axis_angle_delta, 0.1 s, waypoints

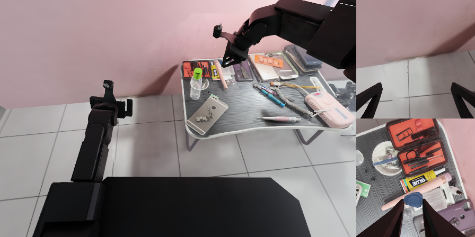R 710 -149 83, 13 33 -93, 96 -29 3, 27. L 602 285 -20, 82 12 -56, 3 -98 -17, 99. Base. Camera 218 25 503, 50 1 -87, 0 -100 -1

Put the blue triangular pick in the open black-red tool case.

right position: 3.0 3.0 0.0; rotation: 0.25 -0.10 -0.96 12.9; gripper: 2.0
left position: 0.0 0.0 0.0; gripper: 9.9
base: 0.0 0.0 0.0
